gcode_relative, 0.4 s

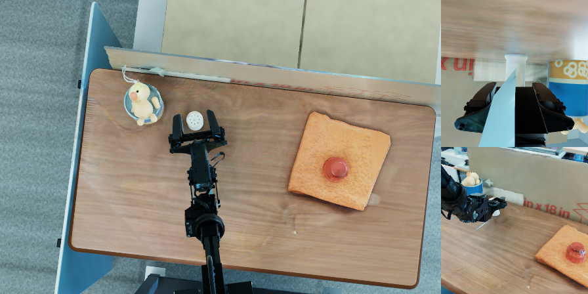R 398 96 48, 90 23 -37, -26 96 -4, 45. Camera 271 52 1240, 7 -1 -100, 12 -99 1

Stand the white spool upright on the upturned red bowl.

G91 G1 X2.2 Y0.4 Z0.1 A0.0 B-0.3 C0.0 S36.9
